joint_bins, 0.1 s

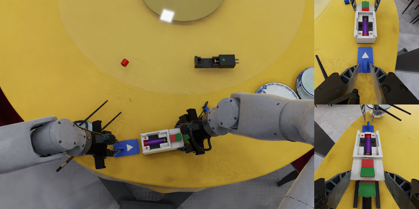R joints 4 -58 -65 -89 56 -18 24, 319 -100 31, -14 57 -81, 97 24 0, 62. L joints 36 -27 10 -114 -39 28 -15, 274 96 35, 12 -49 -86, -97 -23 0, 25. Camera 130 -48 940, 31 3 -95, 8 -100 0

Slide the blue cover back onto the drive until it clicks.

128 128 128 128 128 128 128 154 129 127 128 129 128 127 128 78
